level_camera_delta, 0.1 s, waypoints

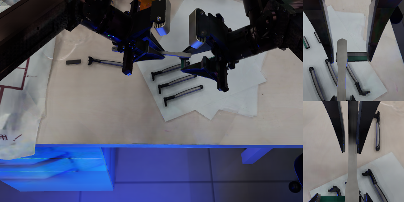R 104 549 365, -77 64 5, 6 0 100, 37. L 43 537 380, 78 63 -4, -8 3 -100, 10. Camera 697, 4 89 44, 100 -5 0

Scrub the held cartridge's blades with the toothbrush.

R500500500499500500463 L499506497500499500490
